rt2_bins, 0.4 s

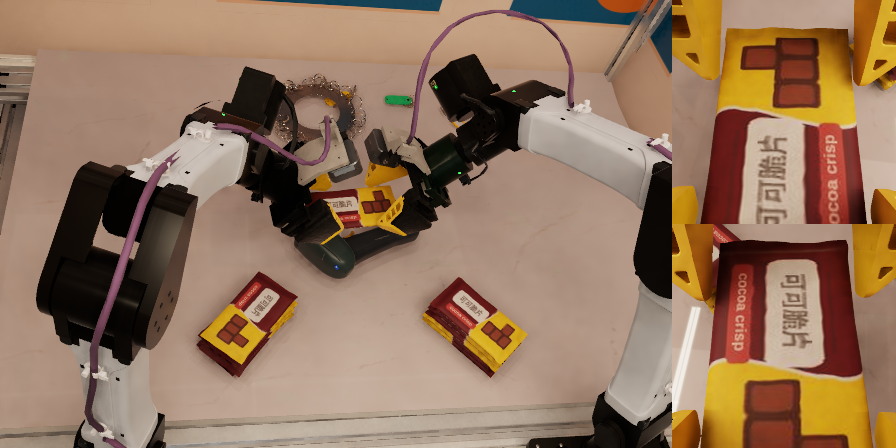R 330 -21 150, -8 71 -70, 100 9 -2, 66. L 322 49 151, 7 -77 -64, -99 -11 3, 65. Camera -239 205 887, 58 -18 -80, -10 -98 14

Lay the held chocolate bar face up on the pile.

0 126 123 128 128 130 128 187 124 139 133 128 127 129 0
